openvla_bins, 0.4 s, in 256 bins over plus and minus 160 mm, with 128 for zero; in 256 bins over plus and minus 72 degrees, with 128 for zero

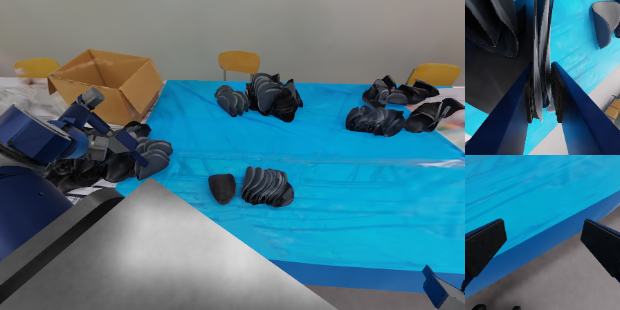R 614 362 638, 41 -4 91, 83 43 -36, 86. L -379 36 942, 52 66 54, 76 -6 -65, 14. Base. Head 35 49. Camera 855, -1 -66 -75

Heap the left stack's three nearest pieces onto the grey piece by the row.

128 128 128 128 128 128 255 117 141 117 128 128 128 0 128 128 128 128 128
